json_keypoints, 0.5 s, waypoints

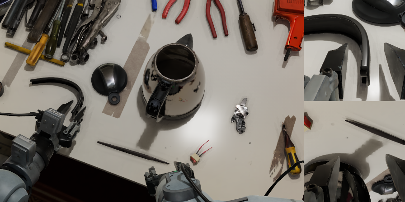R 396 -9 99, 46 21 -86, -42 91 -1, 46. L 511 226 26, 86 -21 -46, -24 -97 0, 34. Camera 157 -35 1103, 35 8 -93, 22 -98 0
{"right": {"points": [341.0, -33.4, 203.0, 409.8, -38.7, 99.5, 382.2, 21.2, 99.0]}, "left": {"points": [408.0, 251.3, 81.7, 504.8, 199.6, 26.2, 517.7, 252.4, 26.2]}}

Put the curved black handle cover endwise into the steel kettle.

{"right": {"points": [341.0, -33.5, 203.0, 409.9, -39.0, 99.4, 382.2, 21.2, 99.0]}, "left": {"points": [416.4, 249.1, 69.0, 513.1, 197.4, 13.2, 526.0, 250.2, 13.2]}}
